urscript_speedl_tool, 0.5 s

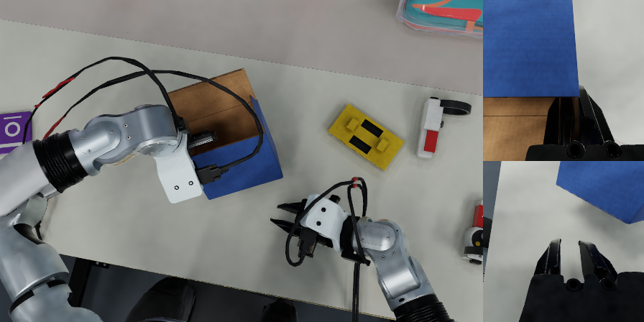R 62 838 126, -80 52 30, 36 2 93, 18. L -84 786 223, 16 98 15, -95 20 -26, 3. Camera 899, 0 97 25, 100 0 0

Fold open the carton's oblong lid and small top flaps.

speedl(in_tool([0.073, -0.032, -0.032, -0.20, -0.02, 0.13]), a=5) # right
rq_move(218) # right
speedl(in_tool([-0.005, -0.007, 0.000, -0.08, -0.37, 0.39]), a=5) # left
rq_move(253) # left
